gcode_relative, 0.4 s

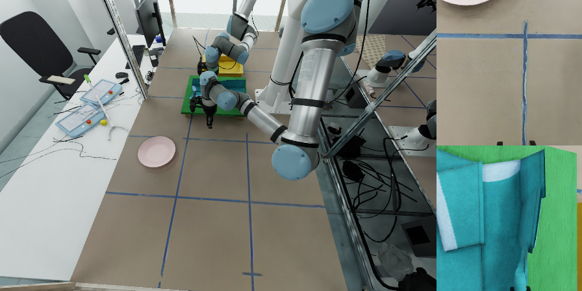R 449 -14 162, -1 -43 -90, -3 -90 43, 12. L 442 428 191, 1 -1 -100, 0 -100 1, 30. Camera 367 1124 995, 2 -57 -82, -100 -5 1

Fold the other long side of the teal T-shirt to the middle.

T1 G91 G1 X-0.3 Y9.0 Z-29.6 A-5.0 B0.3 C-0.3 S0.0
T2 G91 G1 X0.0 Y0.0 Z0.0 A0.0 B0.0 C0.0 S30.1
